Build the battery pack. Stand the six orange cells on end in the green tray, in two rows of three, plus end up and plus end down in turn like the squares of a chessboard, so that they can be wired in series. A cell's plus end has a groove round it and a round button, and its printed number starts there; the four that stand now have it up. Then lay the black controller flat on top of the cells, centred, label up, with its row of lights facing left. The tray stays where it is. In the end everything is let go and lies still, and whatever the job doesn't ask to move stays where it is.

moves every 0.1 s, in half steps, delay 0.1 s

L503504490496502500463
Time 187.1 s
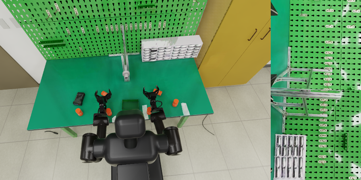C559 R527799448490486599599497510106e550796310 L418803442490491599599496509107e426797298

L503506482494502502463
L507514458488504501472e456500452
L511524441480506502491e437496435
L523534414471514506500
L528538396468514503500
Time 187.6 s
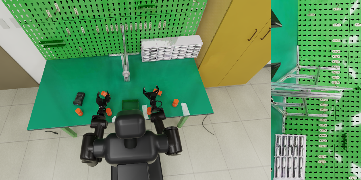C559 R527799448490486599599497510106e550796310 L419807433494503600600497506071e419796289

L525540388466514503500e437474407
L519540387464512503500e431466416
L523540389463514507500
L523538389465514505500
L516532403470512504500
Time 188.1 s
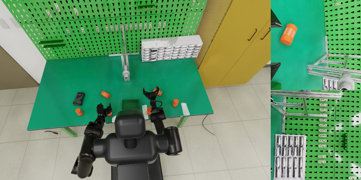C559 R527799448490486599599497510106e550796310 L426818405505535594600500495071e406790269

L513528417474510504500
L508518446484506503500
L505512466490504501500
L499506484
L496500496
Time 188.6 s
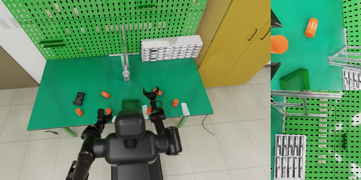C559 R527799448490486599599497510106e550796310 L429823390510550586599500488071e402785260

hold
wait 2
L502504504
L501510510
L502526520
L506538531
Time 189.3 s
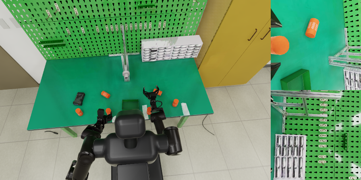C559 R527799448490486599599497510106e550796310 L428825391510550586599500488071e402785261

L508540529
L508534527
L505524518
L505514512
L504506506
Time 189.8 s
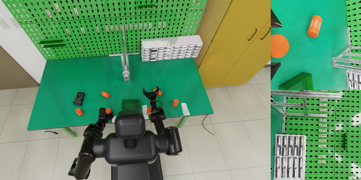C559 R527799448490486599599497510106e550796310 L429833397510551586599500488071e403788267

L504502502
hold
hold
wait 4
R496500496498500504463 L502500500502500500460
R493502491495498508463 L500500500502500500460
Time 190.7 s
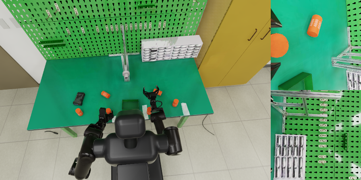C559 R527799448490487599599498510103e551796309 L429833398510550586599500488065e404788267

R484504481490496519471e522502482 L500502498498500500471
R478508472484494527489e528502476 L500502498498500500484
R463508459479490534500 L500490498500498500484
R460508451476490544500 L498478498500498500484
R458510446474492546500e514502455 L502446502500500496490
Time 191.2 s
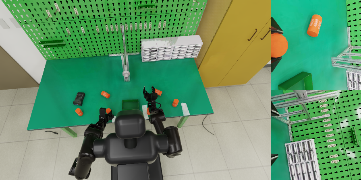C559 R521801441487497599596524514070e553797303 L430833397510551586599500488047e405789267

R462510447472492546500e527498462 L503418508501498492490
R456510446474488544500 L525422518499490466490
R458508446474490544500 L548438524495484441490
R462510447474492546500e515498467 L552458524493482433490
R464508449474492546500e524496474 L550466528494480431490e566520523
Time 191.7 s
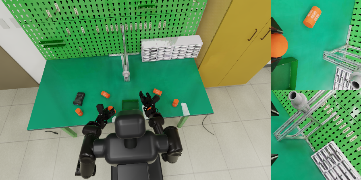C559 R511803429476514596575565509070e554797293 L439819398521551583595469495047e414792270

R460512449474490544500 L550478524490480431490e555514520
R458510448474490546500 L548482524489482433490
R462512449472490546500e518494475 L552482524492482431490
R466512449472492546500e530494480 L552484522492480431490e520502504
R462512449474490544500 L555488518489482433490e500500498
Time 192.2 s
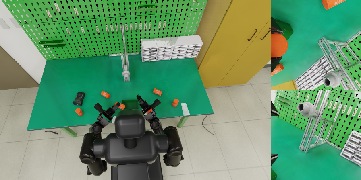C559 R500806416460522589539592495070e557796287 L454813404537538585555418513047e430796274

R458512446474490544500 L565494513487486433490
R468510455477492538500 L557494513489488443490
R475508462479494534500e531494492 L549494512492490451490e500500502
R484506475486496523500e544494506 L533494509495494467490e490500501
R486506481493496509500 L524500504495498482490
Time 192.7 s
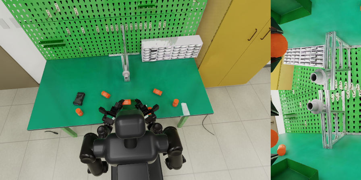C559 R492808405445523581505597476070e560795282 L466810408543524587504403525047e431796274

R493498493 L510496503499498492490
Re510498505 L504496502e490500501
Re512498505 L500496500e486500501
L502496500
L500494502
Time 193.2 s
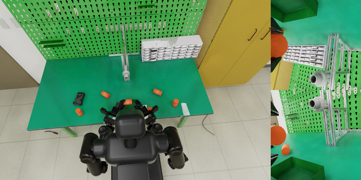C559 R491808403444523579502596474070e564794283 L468811408543523587498404527047e430796274

L500494502
L500494500
hold
hold
hold
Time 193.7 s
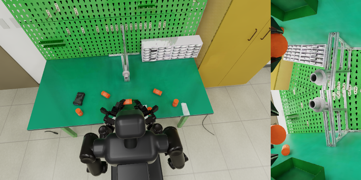C559 R491808403444523579502597474070e564794283 L468810408543523587498404526047e430796274

hold
R494502504
R485502507
R471504514e501506532
R458506521500498500500e498506544
R454504520
R460504519
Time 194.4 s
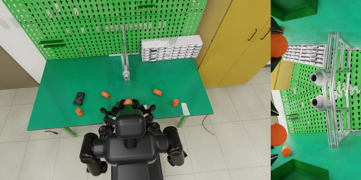C559 R485809406443522579502597474070e563795288 L469810408543523587498404526047e430796274

R473504514
R483504509e512500529
R494504505e520498524
R494502500
hold
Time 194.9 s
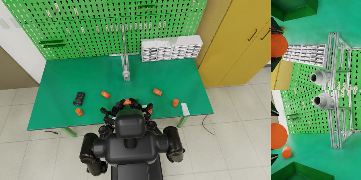C559 R480809409443522579502597475070e562796294 L469810408543523587498404526047e430796274

hold
hold
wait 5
R500502500500500500460
R500502500500500500460
R500500500500500500471
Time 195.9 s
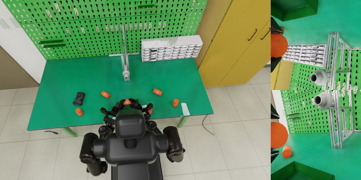C559 R480809409443522579502597474052e562796294 L468810408543523587498404526047e430796274

R500498500500500500484
R500498500500500500484
R500498500500500500484
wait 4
L500502500500500500524
L500502500500500500524
L500502500500500500519
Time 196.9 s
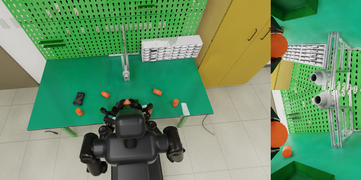C559 R480809409443523579503597474046e562796294 L468810408543523587498404526058e430796274

L500500500500500500505
hold
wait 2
L491498493
L481496486
R500502500502498496490 L454494470e436488471
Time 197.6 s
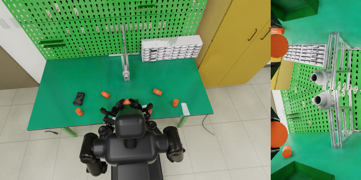C559 R480809409443523579503597474046e563796295 L468809407544522587498404526069e428795273

R500504500505496492490e524494520 L435492457500500502500e411478459
R500506502510492481490e534492531 L407504458500502526500
R498506502513490469490 L382512470500502544500
R498508502517488457490 L369514479500502552500e397460482
R496508502520484451490 L369516483500502554500e401454488
